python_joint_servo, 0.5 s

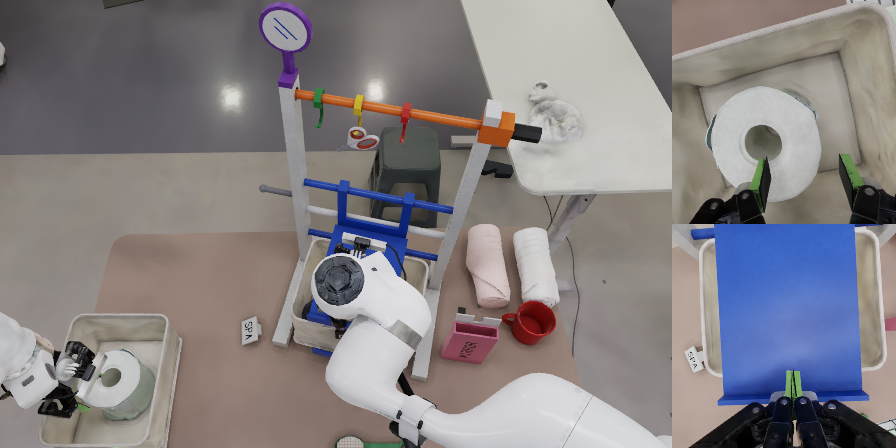R joints 49 -8 -2 -110 -19 110 69, 427 -44 294, 33 -9 -94, -25 -97 0, 0. L joints -49 -78 56 -148 42 88 75, 301 496 162, -4 -24 -97, -99 14 1, 65. Camera 3 -10 1233, 55 0 -84, -1 -100 0
right.servo_j([0.863, -0.139, -0.039, -1.925, -0.337, 1.921, 1.207])
right.gripper.move(0.000)
left.servo_j([-0.855, -1.368, 0.978, -2.592, 0.731, 1.537, 1.302])
left.gripper.move(0.065)

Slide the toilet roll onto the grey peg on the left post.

right.servo_j([0.863, -0.135, -0.039, -1.926, -0.337, 1.927, 1.208])
left.servo_j([-0.823, -1.359, 1.039, -2.665, 0.779, 1.615, 1.308])
left.gripper.move(0.064)
